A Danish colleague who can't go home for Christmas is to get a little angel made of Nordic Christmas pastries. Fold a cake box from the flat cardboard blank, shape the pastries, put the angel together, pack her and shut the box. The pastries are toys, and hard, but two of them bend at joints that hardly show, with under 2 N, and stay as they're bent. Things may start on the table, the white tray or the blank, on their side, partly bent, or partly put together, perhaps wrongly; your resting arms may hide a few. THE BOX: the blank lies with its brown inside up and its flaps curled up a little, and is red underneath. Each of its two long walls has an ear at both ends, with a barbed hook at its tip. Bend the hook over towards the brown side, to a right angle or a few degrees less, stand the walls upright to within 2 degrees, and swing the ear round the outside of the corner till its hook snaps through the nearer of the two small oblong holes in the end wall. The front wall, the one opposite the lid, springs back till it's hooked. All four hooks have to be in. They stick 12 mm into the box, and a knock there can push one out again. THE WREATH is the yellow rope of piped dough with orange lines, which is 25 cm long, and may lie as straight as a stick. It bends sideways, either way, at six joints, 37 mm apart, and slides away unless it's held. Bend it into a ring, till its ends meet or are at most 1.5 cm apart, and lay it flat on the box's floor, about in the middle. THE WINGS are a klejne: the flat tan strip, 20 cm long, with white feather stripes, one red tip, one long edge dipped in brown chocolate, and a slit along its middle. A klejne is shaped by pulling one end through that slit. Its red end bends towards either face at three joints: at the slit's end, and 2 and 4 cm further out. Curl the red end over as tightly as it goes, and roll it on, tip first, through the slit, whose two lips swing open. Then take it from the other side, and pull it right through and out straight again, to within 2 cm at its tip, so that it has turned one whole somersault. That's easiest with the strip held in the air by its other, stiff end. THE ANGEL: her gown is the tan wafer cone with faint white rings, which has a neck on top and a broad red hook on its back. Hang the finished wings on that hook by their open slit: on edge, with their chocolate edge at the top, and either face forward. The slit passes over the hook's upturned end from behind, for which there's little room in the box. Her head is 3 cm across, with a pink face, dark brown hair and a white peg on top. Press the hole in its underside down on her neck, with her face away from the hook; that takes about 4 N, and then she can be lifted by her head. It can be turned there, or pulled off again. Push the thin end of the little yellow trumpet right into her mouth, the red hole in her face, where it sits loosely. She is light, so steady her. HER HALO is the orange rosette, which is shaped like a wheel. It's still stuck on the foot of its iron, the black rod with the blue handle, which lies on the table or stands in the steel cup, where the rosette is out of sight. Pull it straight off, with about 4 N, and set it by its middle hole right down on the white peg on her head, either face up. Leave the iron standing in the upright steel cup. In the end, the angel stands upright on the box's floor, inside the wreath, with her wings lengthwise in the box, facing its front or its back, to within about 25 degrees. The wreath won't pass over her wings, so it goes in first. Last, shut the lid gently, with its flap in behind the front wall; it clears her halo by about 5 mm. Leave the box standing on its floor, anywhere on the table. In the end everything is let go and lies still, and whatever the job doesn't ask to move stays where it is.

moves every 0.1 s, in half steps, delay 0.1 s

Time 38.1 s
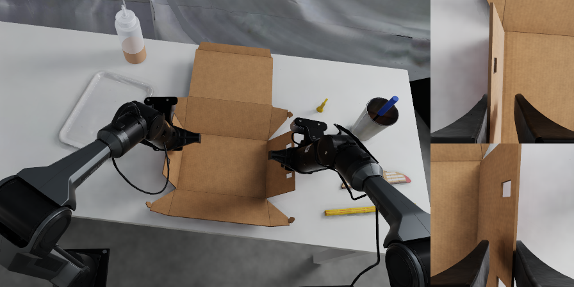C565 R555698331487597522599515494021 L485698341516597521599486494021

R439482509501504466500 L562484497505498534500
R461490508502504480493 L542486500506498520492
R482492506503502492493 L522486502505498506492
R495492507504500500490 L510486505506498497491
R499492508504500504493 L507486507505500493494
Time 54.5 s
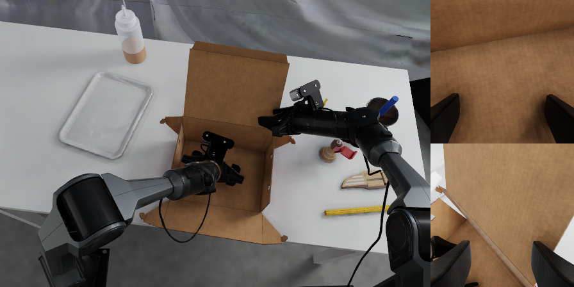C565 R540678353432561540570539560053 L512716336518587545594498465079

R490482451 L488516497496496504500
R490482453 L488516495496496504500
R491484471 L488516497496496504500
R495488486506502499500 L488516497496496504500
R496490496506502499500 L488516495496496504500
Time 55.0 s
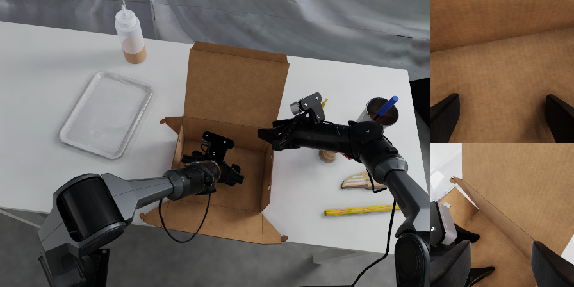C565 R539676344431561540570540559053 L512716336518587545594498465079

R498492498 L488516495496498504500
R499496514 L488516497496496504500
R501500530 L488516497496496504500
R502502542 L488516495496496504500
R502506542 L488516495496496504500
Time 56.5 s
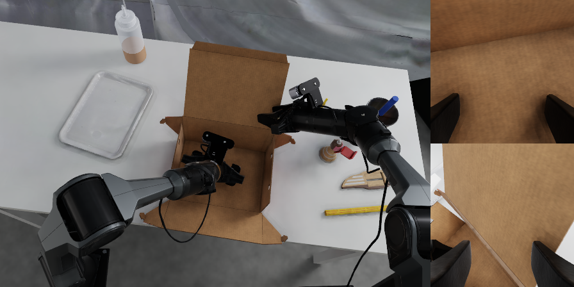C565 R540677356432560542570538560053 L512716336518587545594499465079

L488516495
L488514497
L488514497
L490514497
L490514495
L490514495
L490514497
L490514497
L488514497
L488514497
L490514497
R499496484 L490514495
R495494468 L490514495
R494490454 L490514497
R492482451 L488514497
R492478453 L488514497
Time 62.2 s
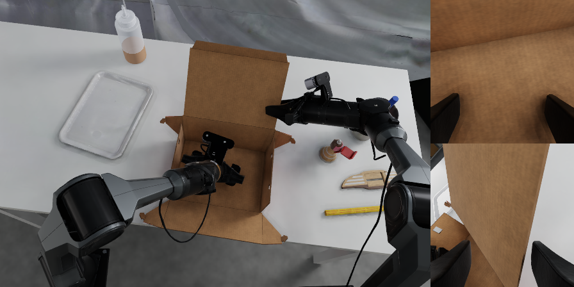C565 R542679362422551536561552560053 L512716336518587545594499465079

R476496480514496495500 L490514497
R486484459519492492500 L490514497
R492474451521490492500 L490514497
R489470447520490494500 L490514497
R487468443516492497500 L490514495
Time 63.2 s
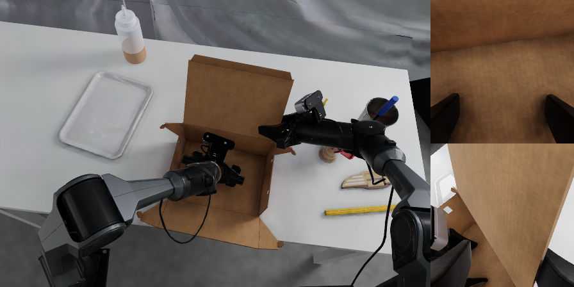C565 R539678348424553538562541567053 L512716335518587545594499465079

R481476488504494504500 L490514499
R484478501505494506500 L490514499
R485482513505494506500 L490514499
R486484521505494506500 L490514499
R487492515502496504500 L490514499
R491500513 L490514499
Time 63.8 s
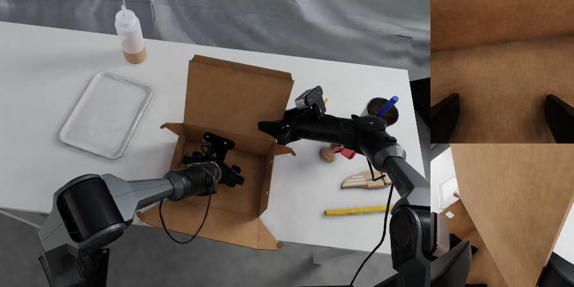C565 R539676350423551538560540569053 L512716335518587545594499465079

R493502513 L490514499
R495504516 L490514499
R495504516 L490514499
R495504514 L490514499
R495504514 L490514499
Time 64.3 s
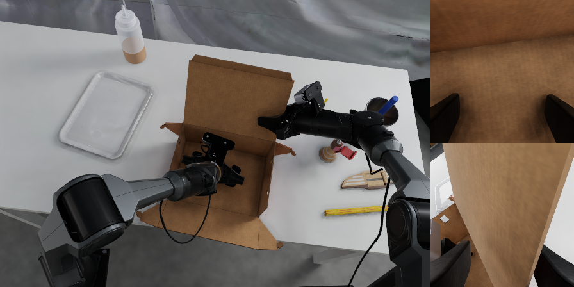C565 R539677354422550538560540569053 L512716335518587545594499465079

R495502508 L490514499
R494502503 L490514499
R496500496 L490514499
R496500496 L490514499
R494502497 L490514499
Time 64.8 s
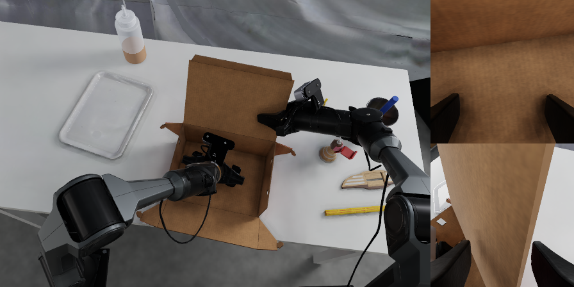C565 R539677356422550538560541569053 L512716335518587545594499465079

R494500497 L490514499
R494500497 L490514499
R494500497 L490514499
R494500497 L490514499
R494500497 L490514499
R496500498 L490514499
L490514499
L490514499
L490514499
L490514499
R515492489 L490482499
R532484477500502500500 L490454499
R542476470 L488434499
R551470467502506500500 L494406505500500498500
R551466465502506500500 L505382514505506493500
R549468466500506500500 L510376519509510491500
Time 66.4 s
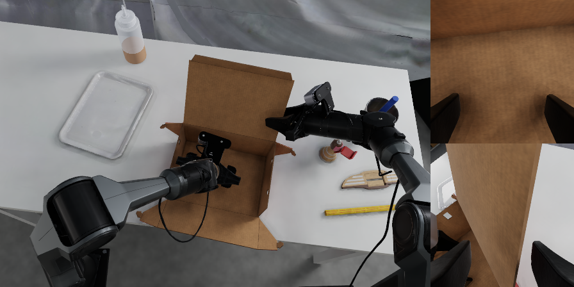C565 R544674351422550538560541569053 L508712332511591540595503468079

R543474466498508496500 L498378522509512491495
R537480465495510494500 L486380523507514493495
R531484465495512494500 L480384526507514493490
R519496468491516491500 L468392529509516493490
R507508471487522485500 L457398532509516491490
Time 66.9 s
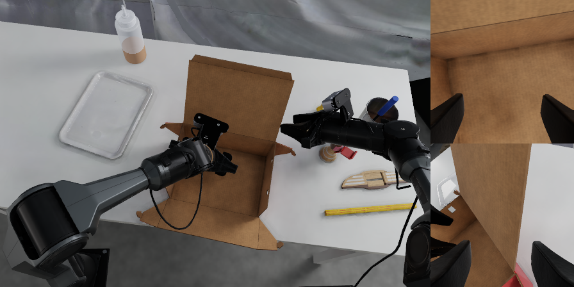C565 R551670345425553540564541565053 L504695334514591538593502463069

R502514476484524483500 L453406534509516491491
R498516476484526481495 L443418537509518493490
R498518476484526481495 L437428538509518493490
R498516478486526481500 L435436538511518493490
R500516478486528481495 L431456538512520495490
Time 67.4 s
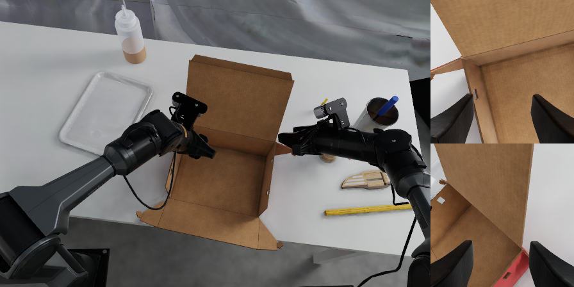C565 R550673338439567543578540548048 L491684340519591536589499454050

R500516478486528481495 L427472539512520495490
R500514478486528481500 L429480538512520497490
R502516478486528479500 L437494540514520495490
R502516476486530479500 L445508541516520495492
R502512480488526481500 L457510538518518494495
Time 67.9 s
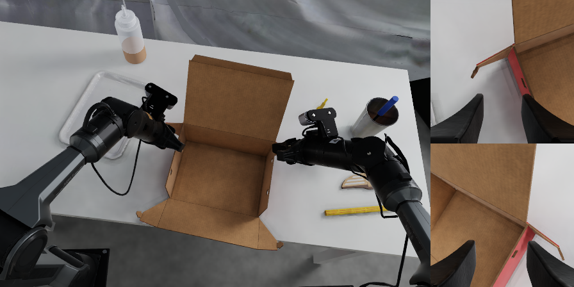C565 R548677333453578541588535532044 L477688344523592530583497445034

R500514478486530481495 L473506533516514497500
R498514474484532477495 L485504529516512497500
R495514470484536475492 L494492527516508497500
R495512470484538473494 L498482524516504497500
R495512468482536476495 L500474524516502499500
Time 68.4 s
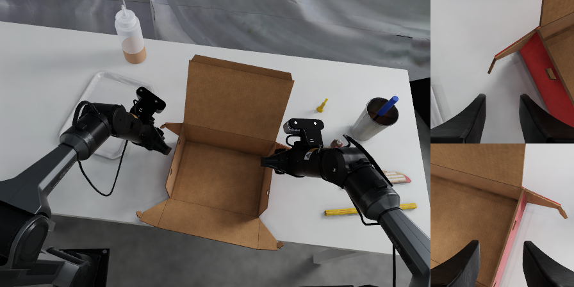C565 R546682326475590535597523510036 L472694345528592529579496438031

R493514466482536476500 L498472524514502499500
R493522466480534476500 L498472522514502499500
R493526466478534476500 L498472522514500499500
R496536482486524483500 L500472522514500499500
R500540496493514491500 L500472522514500499500
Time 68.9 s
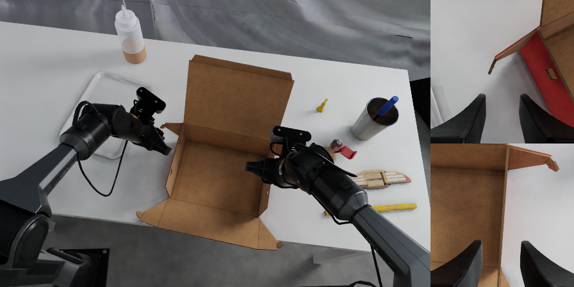C565 R544686318498597524599506485033 L472694346528592529578496438031

R501534506 L500472522514502499500
R501534508 L500472522514500499500
R499530510 L500470522514500499500
R499528510 L500472522514500499500
R499524510 L500472522514500499500
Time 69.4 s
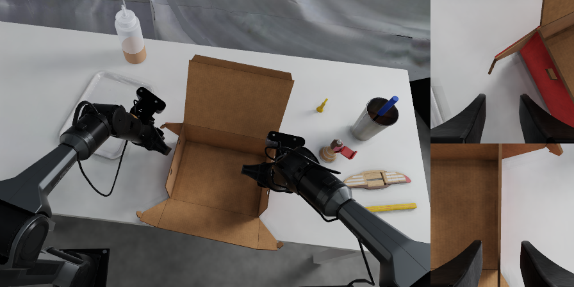C565 R544692318502598521598502481033 L472694346528592529578496438031

R501522508 L500470522514500499500
R501518508 L500472522514502499500
R501514508 L500472522514502499500
R501508508 L500470522514502499500
R501506506504498500495 L500470522514500499500
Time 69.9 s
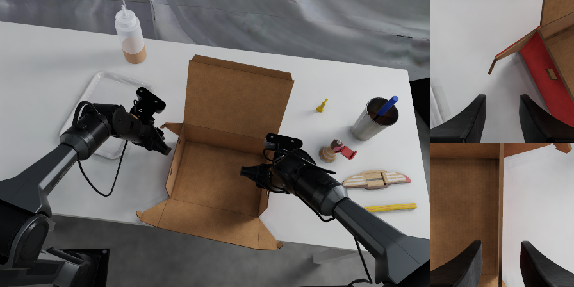C565 R543695318502598522598502481033 L472694346528592529578496438031

R499504506504500498495 L500470522514500499500
R497504506504500498490 L500472522514500499500
R495504507502500498490 L500472522514502499500
R493502507502498498490 L500470522514502499500
R493502507502498496490 L500470522514502499500
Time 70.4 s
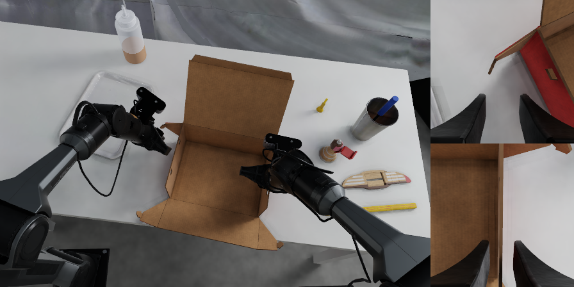C565 R543695318503597522598501481019 L472694346528592529578496438031

R497500506502498498491 L500470522514500499500
R499500506502500498493 L500470522514500499500
R500500504502500500495 L500472522514500499500
R501500506502500500495 L500470522514502499500
R500502504 L500470522514502499500
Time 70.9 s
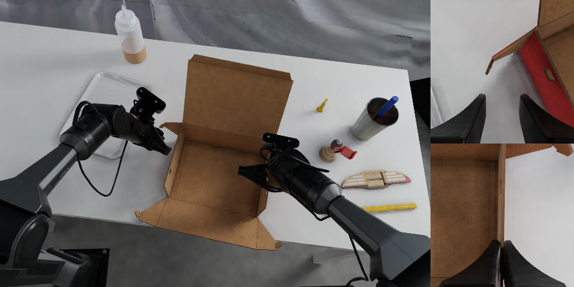C565 R543695319505597522598500481003 L472694346528592529578496438031

R500502504 L500472522514502499500
R500502504 L500470522514500499500
R500502504502498500505 L500470522514500499500
R500502504 L500470522514500499500
L500470522514502499500
L500470522514502499500
L500470522514502499500
L500470522514500499500
L500476518514500499500
L499480516514500499500
L499478516514502499500
L500474520514502499500
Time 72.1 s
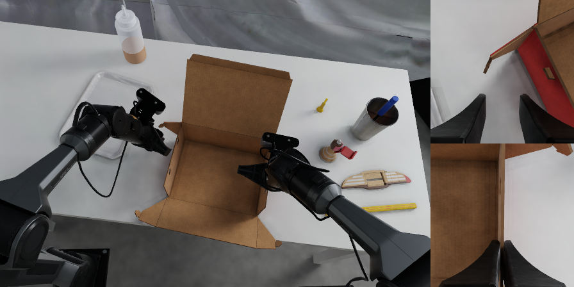C565 R542695319504597523598500481003 L472695345527592529579496438031

L502470522516502497500
L502470522516502497500
L502470522516500499500
L502470522516500499500
L500470522514500499500
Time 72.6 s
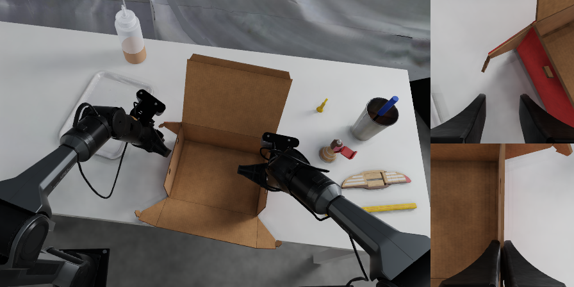C565 R542695319504597523598500481003 L472696345528592529578495438031

L500470522514502499500
L500470522514502499500
L500470520514502499500
L500470520514502499500
L500470520514502499500
L502470520514502499500
L500470520514502499500
L500470520514502499500
L502470520514502499500
L500470520514502499500
L500470520514502499500
L500470520514502499500
L500470520514502499500
L500470520514502499500
L500472520514500499500
L502474518512500499500
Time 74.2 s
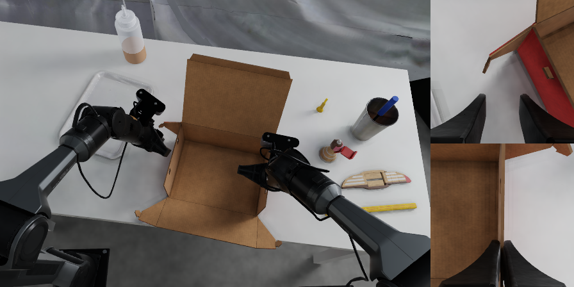C565 R542695319504597523598500481003 L472695345528591530578496438031

L501482512508500499500
L501488508
L499490508
L499490508
L499490508
L499490506
L499490506
L501492506
L501494506
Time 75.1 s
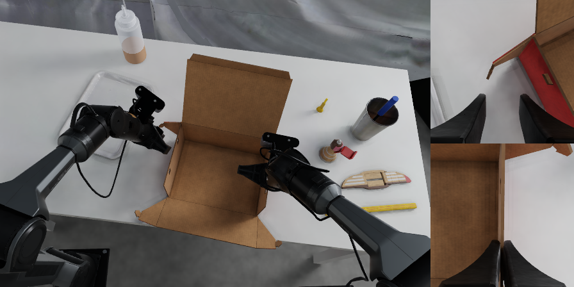C565 R542695319504597523598500481003 L472693347529590533578498438031

L499490508
L499486512
L499486510
L498492504
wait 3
L500510504
L503518510502500502500
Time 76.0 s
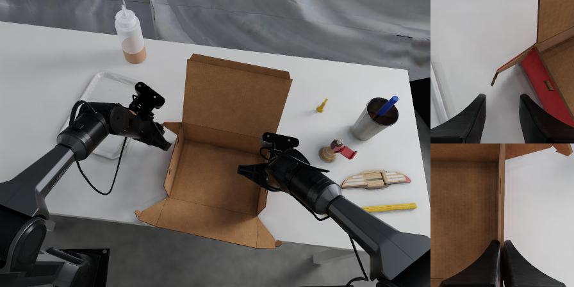C565 R542695319504597523598500481003 L472691349529589535578499438031

L503524514
L503520514
L503522510
L505522508
L507524507502500498500
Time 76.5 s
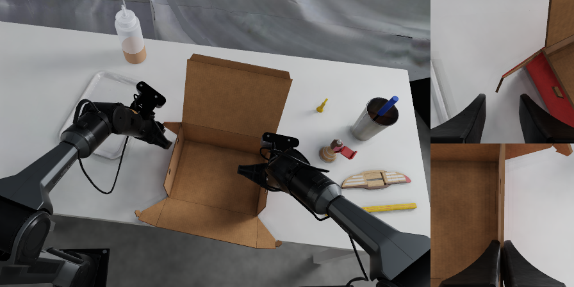C565 R542695319504597523598500481003 L472693351528589536578500438031

L507524507
L507524507
L507520505
L506514503
L504510500
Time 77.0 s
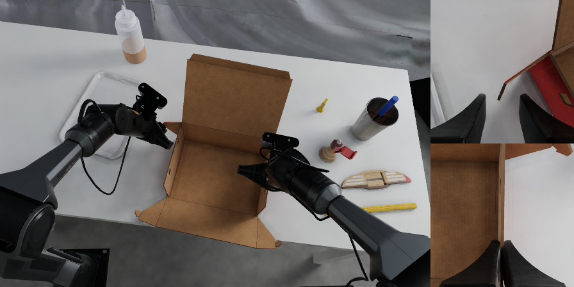C565 R542695319504597523598500481003 L473696352529588537578501437031

L504508500
L504508500
L504508500
L504508500
L504508500
L504508500
L504508500
L504506498
L502504498
hold
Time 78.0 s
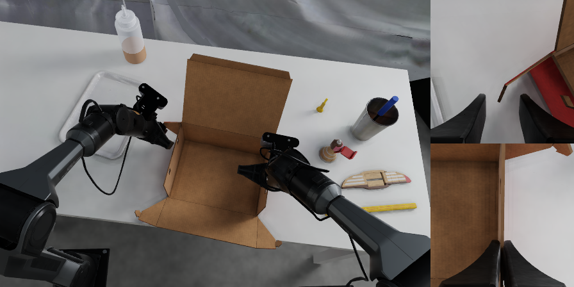C565 R542695319504597523598500481003 L473697353529588537578500438031

L500502500500500500495
L500502500500500500495
L500502500500500500490
L500502498500500500490
L500502498500500500490
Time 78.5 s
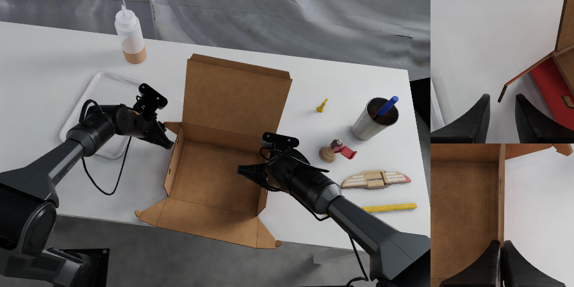C565 R542695319504597523598500481003 L473697353529588537578500438021

L500502498500500500491
L502500500500500500492
L502500500500500500494
L502500500500500500495
hold
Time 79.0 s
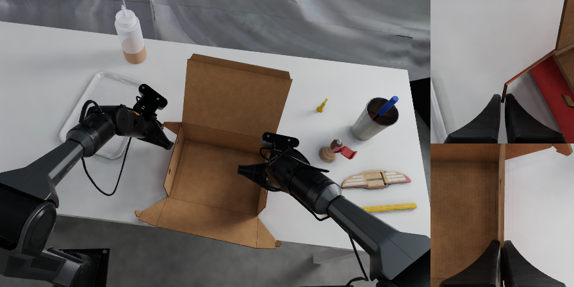C565 R542695319504597523598500481003 L473697353529588537578500438004

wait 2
L500500500500500500505
L502500498500484500500
L504500498500468500500
L506500495500456498500
L503500494500452498500
L503500494498450498500
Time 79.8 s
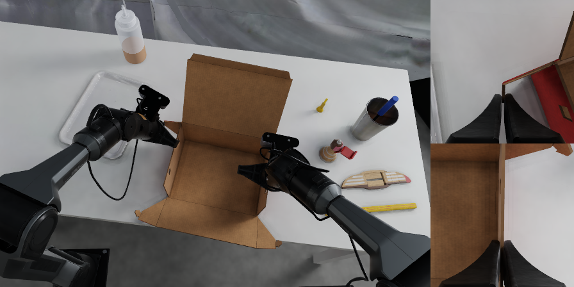C565 R542695319504597523598500481003 L474698353522588542589500454002

L503500494498448498500
L503500494498448500500
L503500494498446500500
L502498496498446500500
L502498496498446500500
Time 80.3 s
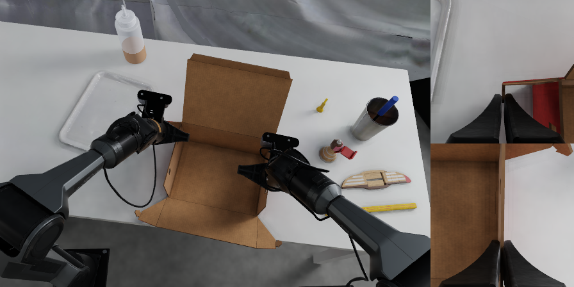C565 R542695319504597523598500481003 L475698352508588547599500484002

L502498498498452500500
L500498498500456500500
L498498498500472500500
L498498498500484500500
L496498500500492502514
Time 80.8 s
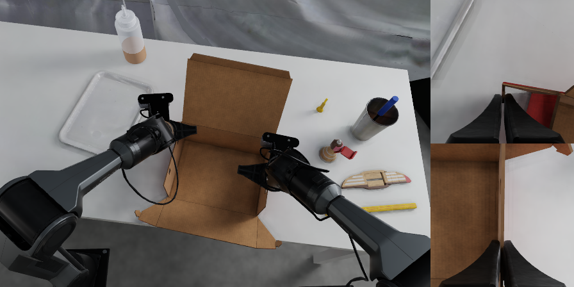C565 R542695319504597523598500481003 L476698351495588547599499511002

L496498500500494502511
L496498500500496502506
L494496501
L494496501
L494496501
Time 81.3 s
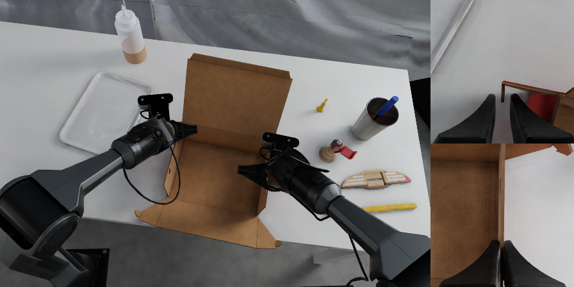C565 R542695319504597523598500481003 L476698351495588547599498513013

L495482492
L497468486
L496456480
L496446476
L496458482
L497474490
L498486496
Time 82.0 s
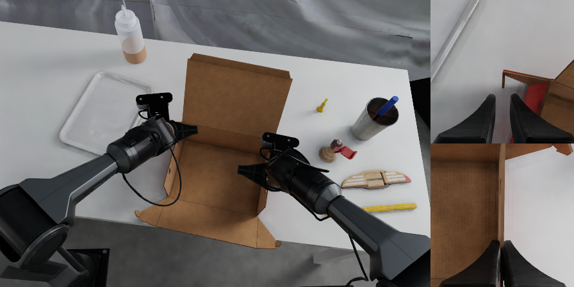C565 R542695319504597523598500481003 L476692348494588547599499514013

L498488498
L498488498
L498488498
L498488498
L496488498
L496490500
L498492500
L498494500
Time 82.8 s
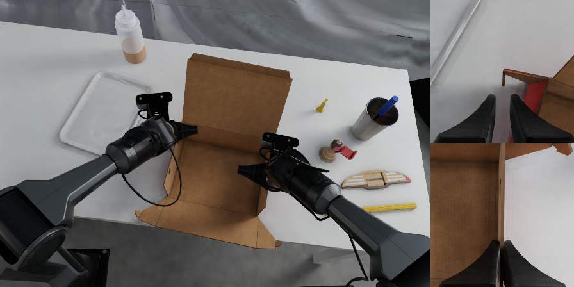C565 R542695319504597523598500481003 L476691348494588547599499514013

L498496500
L498496500
L498496500
L498496500
L498496500
L498496500
L498496500
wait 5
L510512499
L520526496
L526524496
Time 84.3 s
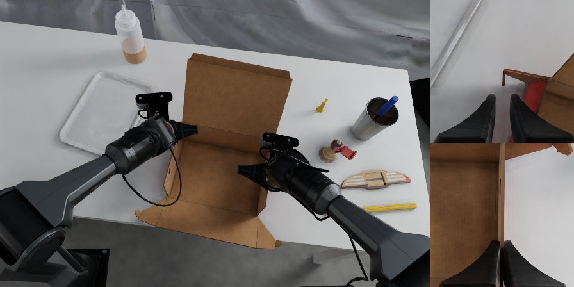C565 R542695319504597523598500481003 L477691347494588547599499514013

L528522498
L528514498
L528508500
L518506500
L512508501
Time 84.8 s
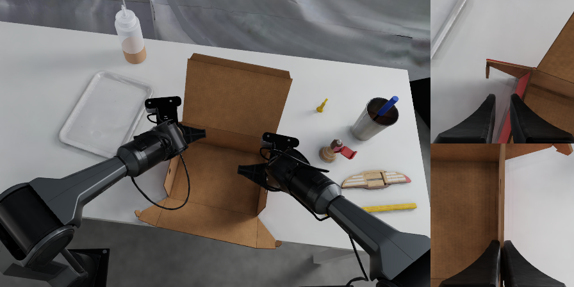C565 R542695319504597523598500481003 L481693346493588547599500514013

L494494505
L477478508
L478480506
L484488505
L492498503
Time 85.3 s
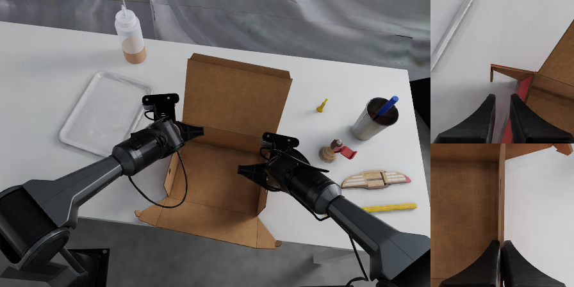C565 R542695319504597523598500481003 L480690347494588548599500512013

L494502501
L494502503
L494502503
L496502502
L496502500
L496502500
L496502500
L496502502
L496502500
L496502500
L498516502
L498526502
L498530500
L506528499
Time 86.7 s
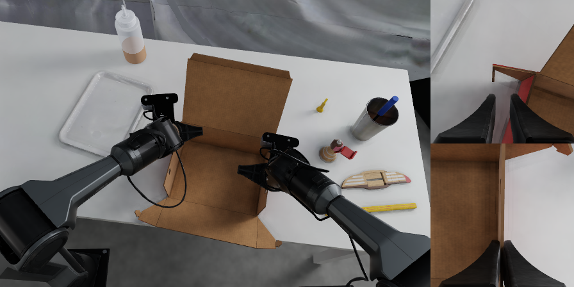C565 R542695319504597523598500481003 L479691347494588547599500513013

L512520501
L516514501
L520510500
L522506500
L522506500
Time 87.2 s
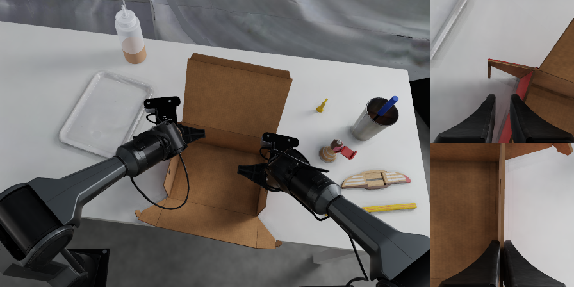C565 R542695319504597523598500481003 L481693346494588547599500514013

L518508500
L516508501
L516508501
L516508501
L516508501
L516508501
L516506501
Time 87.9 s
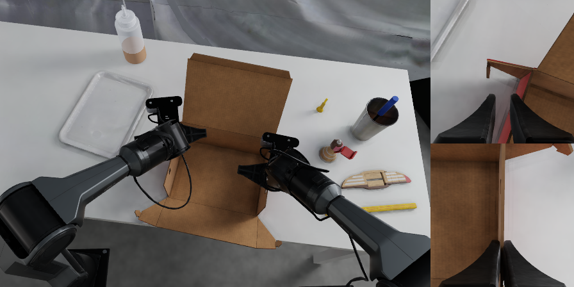C565 R542695319504597523598500481003 L481693346492588547599501515013

L514506499
L510506499
L510506499
L510506499
L510506499
L510506499
L510506499
L508506499
L506506499
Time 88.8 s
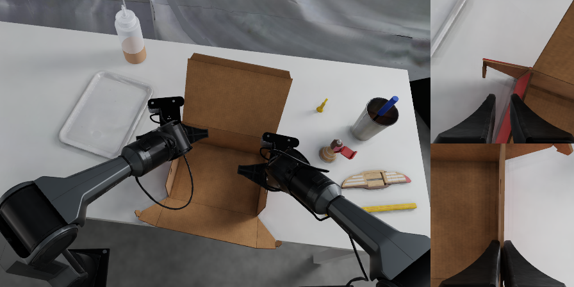C565 R542695319504597523598500481003 L483693346493588548599501514013

L504504500
L500504498
hold
L500504500
hold
L500504498
L500504498
L500504498
L500504498
L500504498
L492482501498502500500
L484460503
L491462509502518500516
L495466512504530500516
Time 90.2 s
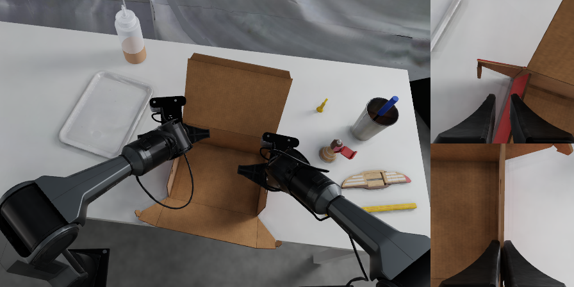C565 R542695319504597523598500481003 L483692347494588547599501511017

L499474516506538499525
L498482518508542499517
L492486519508542501524
L492486519508542501516
L492484519508542501523
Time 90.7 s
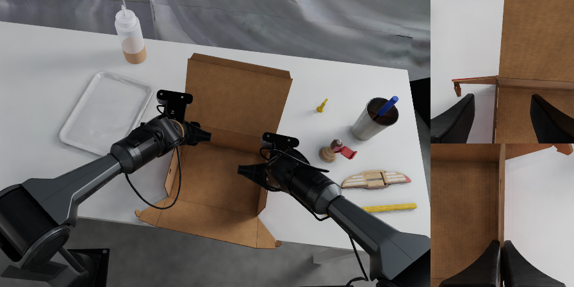C565 R542695319504597523598500481003 L488690349511586549598498482055

L493484517508542501516
L493484517508544501524
L493484517508542501516
L491486513506530501508
L491488511504526502507
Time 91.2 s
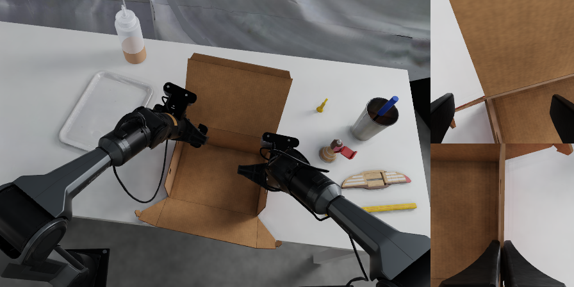C565 R542695319504597523598500481003 L491689352527584547588498452089

L491490511504528502507
L491492511504524502500
L491490513504522502500
L493488513504520500500
L489486511502514500500
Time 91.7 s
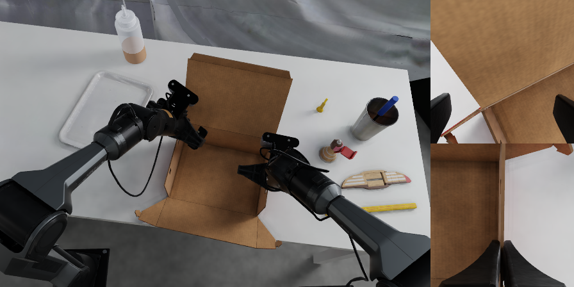C565 R542695319504597523598500481003 L493690353536583543577500437095

L487488507500506500500
L484490503
L484490501
L484492501
L484492501
L482492500
L482492500
L482490500
L482490500
L482490500
L484492499
L484492499
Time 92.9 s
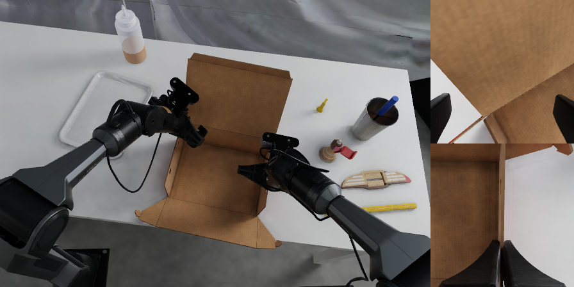C565 R542695319504597523598500481003 L493689355538582542574500433095

L486490499
L488490499
L488490499
L490490499
L490490499
L492490501
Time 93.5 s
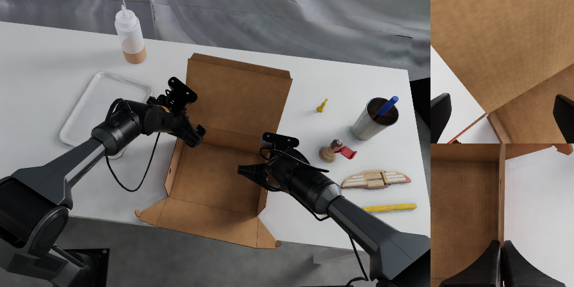C565 R542695319504597523598500481003 L492689355538583541575500433096

L492490501
L494490501
L494492499
L494492499
L494492499
L494492499
L494492499
L494492499
L496492498
L498494498
L498498500
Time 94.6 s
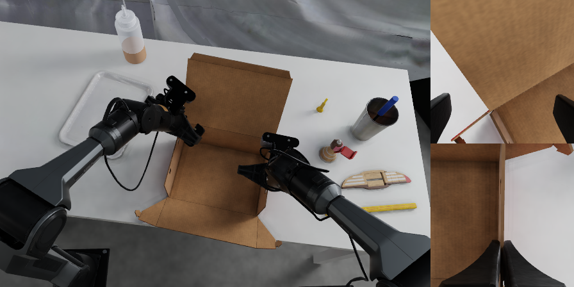C565 R542695319504597523598500481003 L492688355538583542575499434096

L500512500
L500526502
L500538502
L498548502
L498540502
